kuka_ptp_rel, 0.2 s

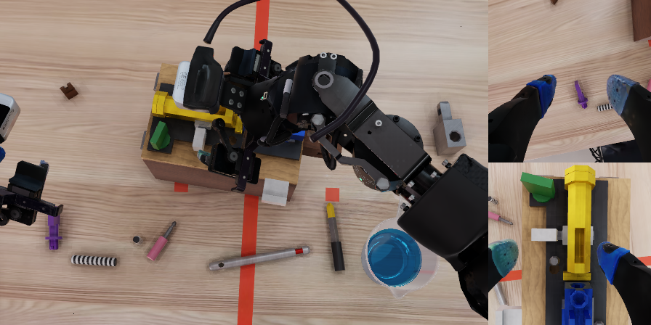R joints 55 18 -68 70 49 35 -48, 334 52 166, 10 57 -82, 99 -13 3, 71. L joints 10 -49 -8 112 -48 -5 69, 271 261 182, 48 -9 -87, -26 -96 -4, 46. Camera 128 1 819, 24 1 -97, 6 -100 0

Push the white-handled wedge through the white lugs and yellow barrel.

R: PTP_REL {A1 0.32, A2 -0.93, A3 -1.26, A4 -1.24, A5 -1.28, A6 0.33, A7 1.82}
R: GRIP(71.3)
L: PTP_REL {A1 -0.01, A2 -0.11, A3 0.07, A4 -0.05, A5 -0.05, A6 0.03, A7 -0.09}
L: GRIP(46.9)
